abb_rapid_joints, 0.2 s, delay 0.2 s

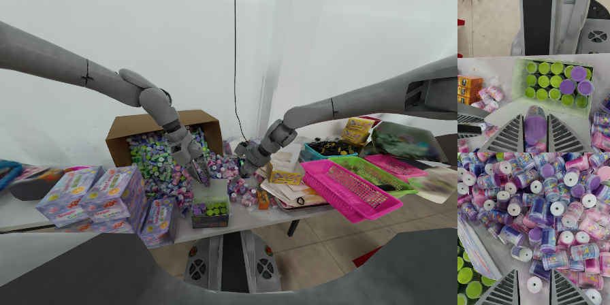R joints 28 -46 -124 -114 106 -38 -7, 252 -16 150, 25 43 -87, 82 -57 -5, 38. L joints -54 50 148 -110 -6 -38 -41, 178 122 228, 2 -34 -94, -17 93 -34, 27. Base. Camera -241 24 603, 86 -1 -50, -1 -100 0
T_ROB_R: MoveAbsJ [27.9,-46.2,-124.3,-114.4,106.3,-37.7,-6.7], vmax, fine, tool0;
T_ROB_R: g_MoveTo 37.9;
T_ROB_L: MoveAbsJ [-53.9,50.3,148.0,-109.6,-6.1,-38.0,-41.3], vmax, fine, tool0;
T_ROB_L: g_MoveTo 27.4;
Set_base [0.0,0.0,0.0];

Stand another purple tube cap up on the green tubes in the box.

T_ROB_R: MoveAbsJ [22.2,-37.4,-124.3,-108.9,109.4,-38.0,-13.4], vmax, fine, tool0;
T_ROB_R: g_MoveTo 37.8;
T_ROB_L: MoveAbsJ [-51.4,35.9,148.0,-111.0,-11.0,-25.5,-50.3], vmax, fine, tool0;
T_ROB_L: g_MoveTo 24.5;
Set_base [-0.1,0.0,0.0];
